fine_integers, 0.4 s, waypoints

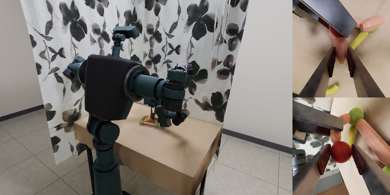R 372 8 68, 8 93 -35, -2 -35 -94, 33. L 406 34 72, -24 -14 -96, -50 87 0, 16. Camera -573 -728 656, 72 61 -34, 65 -76 0
37223,802,6782,-19283,758,-589,3316,40557,3352,7199,7399,-27666,1036,1649

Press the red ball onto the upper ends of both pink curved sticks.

37473,990,6758,-19320,788,-631,2110,40328,3073,7212,7298,-27590,1094,160
